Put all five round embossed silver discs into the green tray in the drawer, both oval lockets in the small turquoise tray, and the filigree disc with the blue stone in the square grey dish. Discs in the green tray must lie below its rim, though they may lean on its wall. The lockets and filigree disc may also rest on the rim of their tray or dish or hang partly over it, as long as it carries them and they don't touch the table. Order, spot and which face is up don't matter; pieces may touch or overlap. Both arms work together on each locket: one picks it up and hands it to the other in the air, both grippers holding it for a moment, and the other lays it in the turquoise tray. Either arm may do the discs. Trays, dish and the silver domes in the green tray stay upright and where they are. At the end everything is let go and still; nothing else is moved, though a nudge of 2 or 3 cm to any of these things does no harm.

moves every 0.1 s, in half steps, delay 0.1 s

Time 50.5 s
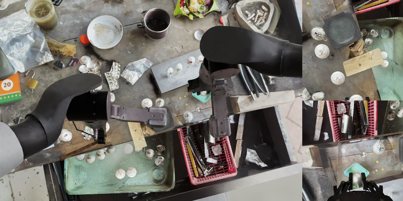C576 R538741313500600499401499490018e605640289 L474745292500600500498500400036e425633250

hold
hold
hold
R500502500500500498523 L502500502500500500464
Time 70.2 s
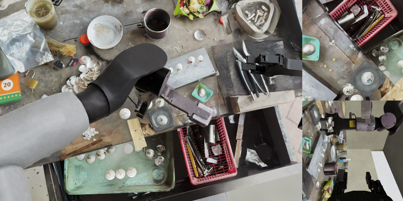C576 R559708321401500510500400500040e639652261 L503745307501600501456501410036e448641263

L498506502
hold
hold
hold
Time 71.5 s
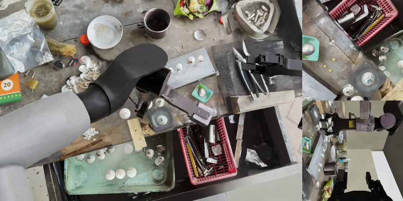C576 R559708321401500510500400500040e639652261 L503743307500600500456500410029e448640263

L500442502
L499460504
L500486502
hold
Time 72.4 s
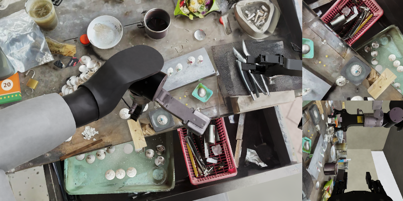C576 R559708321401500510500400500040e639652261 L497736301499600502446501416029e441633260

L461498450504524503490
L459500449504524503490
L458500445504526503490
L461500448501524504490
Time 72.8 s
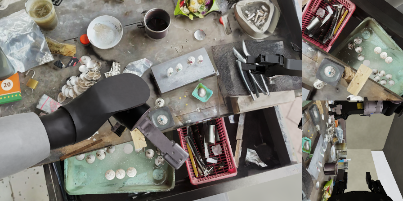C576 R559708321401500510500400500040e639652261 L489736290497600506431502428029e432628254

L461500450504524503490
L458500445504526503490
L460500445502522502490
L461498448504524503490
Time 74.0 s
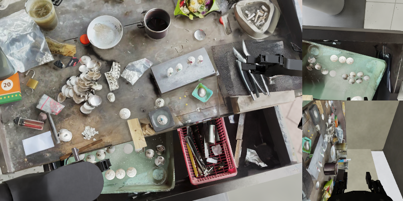C576 R559708321401500510500400500040e639652261 L468742264496599516405502469029e410631232

L489566484e493558493
L496572491e497572495
L500578492
L501550494
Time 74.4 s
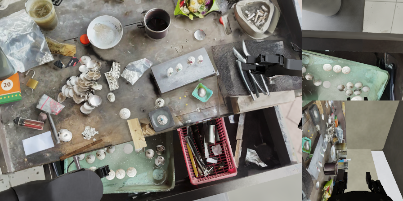C576 R559708321401500510500400500040e639652261 L467756263496599516405501469029e410641231

L501550496e503548496
L502560498e505558493
L500562490
L503550494
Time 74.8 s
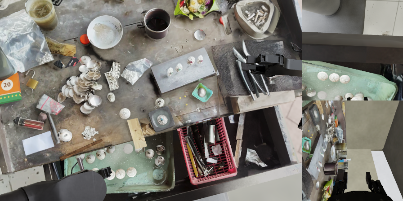C576 R559708321401500510500400500040e639652261 L467767262496599516405501469029e411650232

L502530498
L500524498e502526490
L500526500e500528488
L499526496
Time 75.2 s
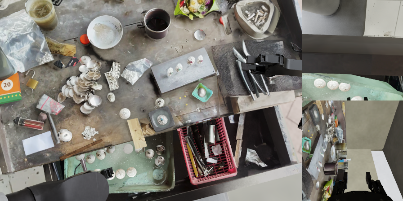C576 R559708321401500510500400500040e639652261 L467772262496599516405501469029e412655232

L500520498
L502518500
L502516500
L502516500
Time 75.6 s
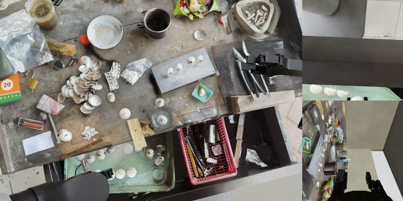C576 R559708321401500510500400500040e639652261 L467776262496599516405501469029e413658232

L502516500
L502512500e500514492
L502506498e498512491
L499504496
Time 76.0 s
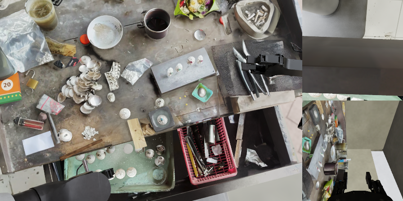C576 R559708321401500510500400500040e639652261 L467778262496599516405501469029e414659232

hold
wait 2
L500498500498500500514
L500496500498500500508
L499478504500500500505
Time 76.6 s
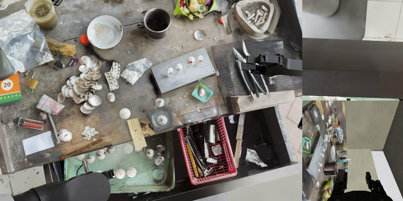C576 R559708321401500510500400500040e639652261 L467778262496599515405501469037e413659231

L500460502
L502426502
L502402502
L503390507
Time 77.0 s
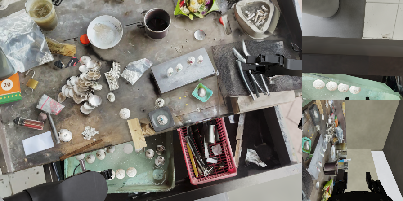C576 R559708321401500510500400500040e639652261 L467765261496599514405500469036e410653228

L503390507
L504390513
L504390519
L510420543502502498500
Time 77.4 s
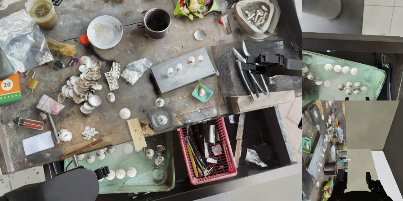C576 R559708321401500510500400500040e639652261 L467743262496599513405501469036e406644224

L515452562498502498500
L514468566
L515480572498502500500
L517494572494504499500e535482560
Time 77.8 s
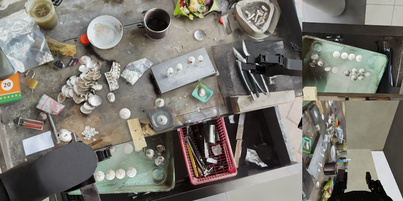C576 R559708321401500510500400500040e639652261 L470736274498599511405501470036e409639230

L516500576e539482563
L514500576496502501500
L515502572494502501500
L516500574496502499500
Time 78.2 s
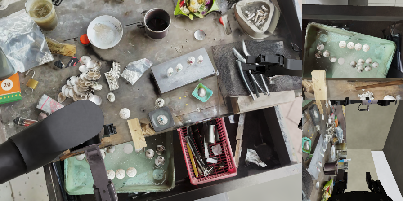C576 R559708321401500510500400500040e639652261 L473736289499600506404500471036e416637241

L519502571496500499500
L518502565496500499500e548492546
L516502554496502499500e543488539
L507500546
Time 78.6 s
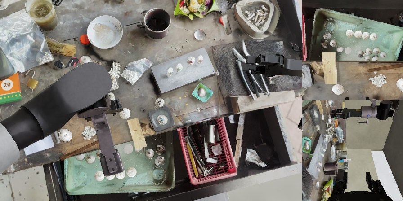C576 R559708321401500510500400500040e639652261 L476736301500600503404501472036e424637249

L505500527
L506500522498500500500
L508502520
L508500522498500500500
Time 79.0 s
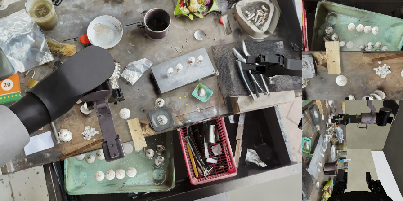C576 R559708321401500510500400500040e639652261 L477736307500600502404500472036e428637253

L507502516e522490514
L505500515e522486514
L501500516498502502500
L503500517
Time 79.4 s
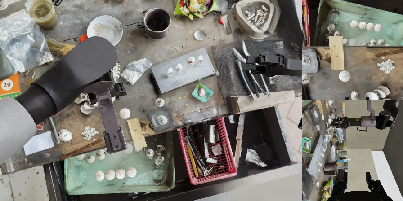C576 R559708321401500510500400500040e639652261 L478736310500600500404500472036e432636255

L506500513
L503502505
hold
hold
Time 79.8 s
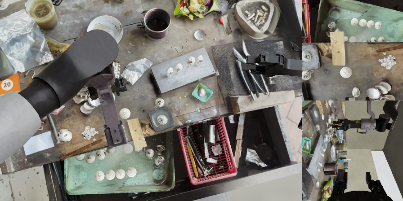C576 R559708321401500510500400500040e639652261 L478736312500600500404500472036e434636256

hold
L504514501500502500493
L504524503500502500493
L502528500498500500495
L500518500
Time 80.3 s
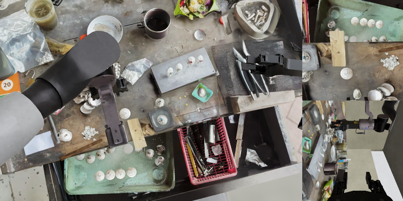C576 R559708321401500510500400500040e639652261 L479740312500600500404500473029e435638257

L500514500
L500514500
L500516498
L500516498
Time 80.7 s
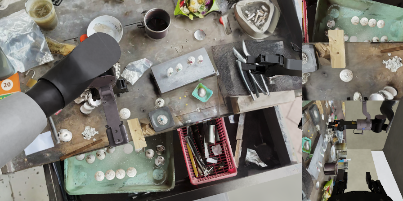C576 R559708321401500510500400500040e639652261 L479743312500600500404500473029e436640257

L500516498
L500514500
L500508500
hold
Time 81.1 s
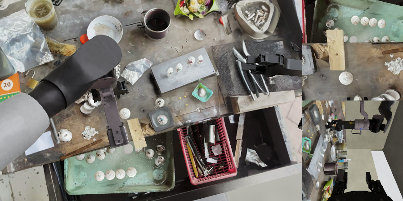C576 R559708321401500510500400500040e639652261 L479745312500600500404500473029e436641257

hold
hold
L500502500502500500472
L500502500502500500472
L500500498500500500482
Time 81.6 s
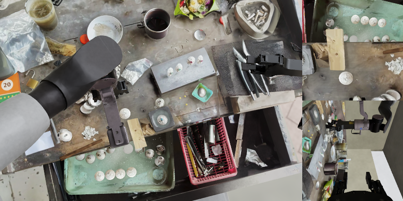C576 R559708321401500510500400500040e639652261 L479745313500600500404500473019e436641257

L498500498500500500483
L498500500500500500483
L498482500
L498464500
L499452504
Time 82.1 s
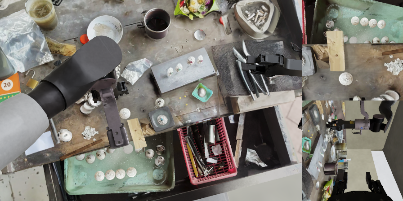C576 R559708321401500510500400500040e639652261 L479742312500600500404500473019e435639257

L501450504
L501470504
L501488504
hold
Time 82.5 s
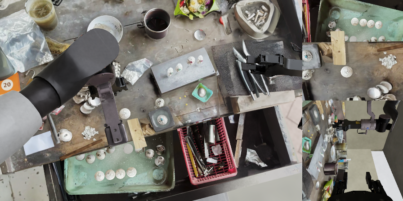C576 R559708321401500510500400500040e639652261 L479736312500600500404500473019e434636256

hold
R471498492500496500500 L504492499495494493490
R444498485500492500500 L506484499491488484490
R426492484502488502500 L504484503489486482490
R424492483502488502500 L502486502489484484490
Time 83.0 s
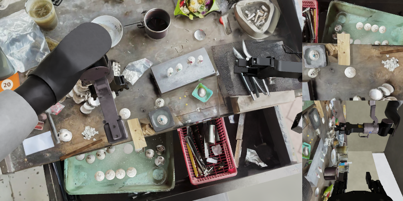C576 R550709319400501506499400501040e638653263 L480734312509599494406507467018e433636256

R424492483502488502500 L504486501489484484490
R453492489502492502500 L502492502494492491490
R453492491502494502500 L502492502494492491490e500492500
R437496488500492500500 L506488499491488484490e500492500
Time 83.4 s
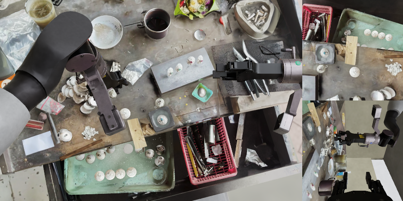C576 R540708316400501501499400500040e634655266 L482732311520597489410514458018e432637255

R422492481500488502500e476524518 L504484503491486484490
R451492489502492502500e484518509 L499492504496490491490
R454496487500492502500 L500492502494490491490
R440498484500490500500 L508488500491488484490
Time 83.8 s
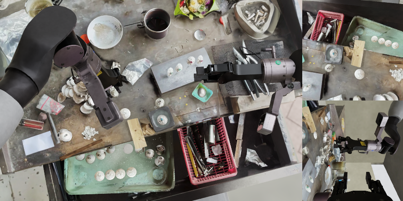C576 R528708313400501494499400500040e631658269 L483729311530594485415519450018e431637255

R424492481500488502500 L506488501489486484490
R453492489500492502500 L502494500494492491490e504494503
R453494489502492500500 L504490501492488486490e502494502
R441496489502490500500 L508482500486482479490
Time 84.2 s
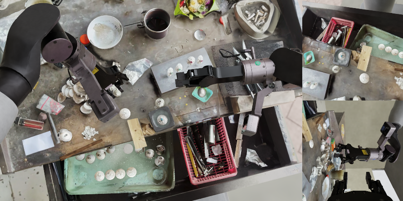C576 R517708310401501488499400500040e626660272 L485726311543589482423525442018e431638254

R453492491500492502500 L508482500482478476490
R484494499 L510486500483478474490
L512484500485478475490
L513486498483478474490e495512495
